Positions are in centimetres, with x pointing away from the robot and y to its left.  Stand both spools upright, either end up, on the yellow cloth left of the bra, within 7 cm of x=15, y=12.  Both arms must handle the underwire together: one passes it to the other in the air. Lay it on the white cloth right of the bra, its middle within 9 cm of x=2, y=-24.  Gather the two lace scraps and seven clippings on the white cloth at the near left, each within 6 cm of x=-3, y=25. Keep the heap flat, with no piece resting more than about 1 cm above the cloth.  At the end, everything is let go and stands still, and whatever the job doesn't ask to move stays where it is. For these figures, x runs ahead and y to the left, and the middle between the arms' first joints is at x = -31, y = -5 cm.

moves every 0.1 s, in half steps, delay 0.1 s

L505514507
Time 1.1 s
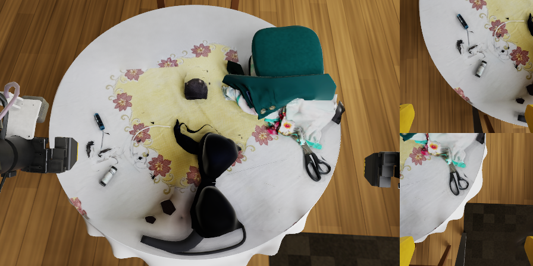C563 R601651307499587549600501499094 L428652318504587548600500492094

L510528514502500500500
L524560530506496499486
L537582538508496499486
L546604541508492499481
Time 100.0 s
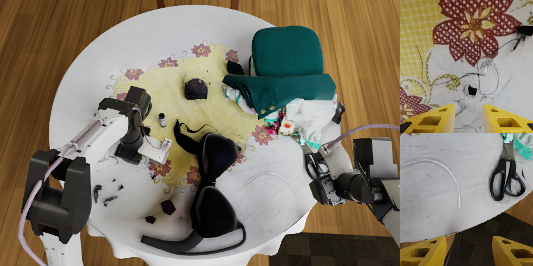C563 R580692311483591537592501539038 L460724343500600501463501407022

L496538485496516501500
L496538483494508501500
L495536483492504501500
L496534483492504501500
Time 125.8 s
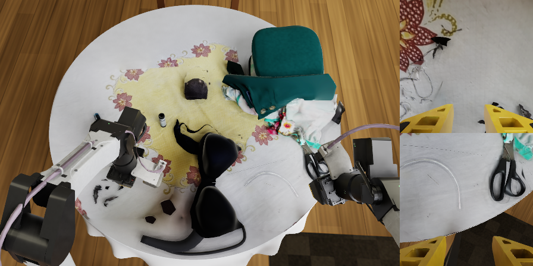C563 R580692311483591537592501539038 L464721326498600497464497407027

L562480516507526497500
L544480515507520497500
L524480514505512497500
L514480514505508497500
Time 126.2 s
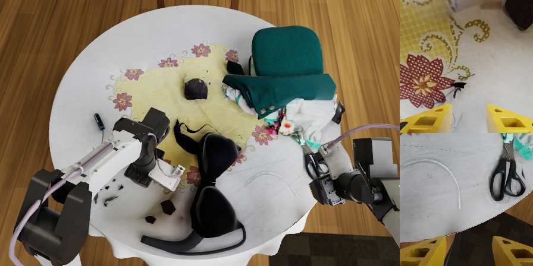C563 R580692311483591537592501539038 L470721326498600498456497410027

L508480513505506497500
L506480511505506497500
L508480513505504497500
L508480513505504497500
L506484511505504497500
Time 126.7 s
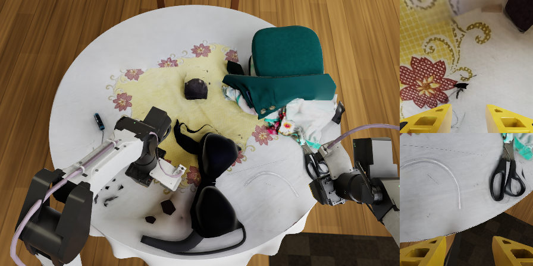C563 R580692311483591537592501539038 L471720327499600499455498411027

L503490505
L502494500
L502494502
L502494502
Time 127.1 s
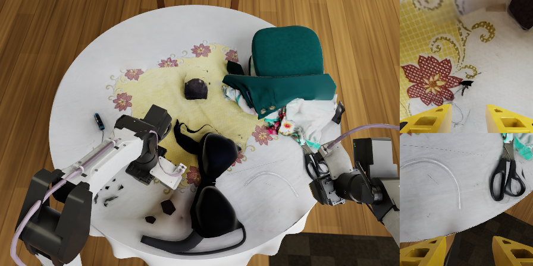C563 R580692311483591537592501539038 L471719327499600499454498411027

L502494502
L502496500
L500496500
L500496500
L500496500
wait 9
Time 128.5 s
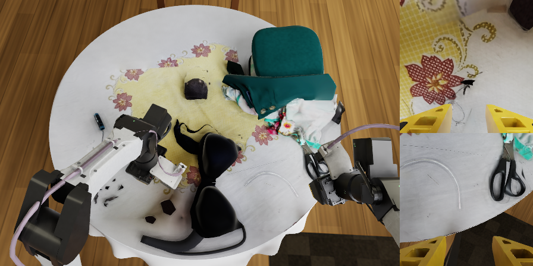C563 R580692311483591537592501539038 L471719328500600499454499411027

hold
L491514505502516500495
L484524510502534498495
L481538505502540498495
L478548501500540500500
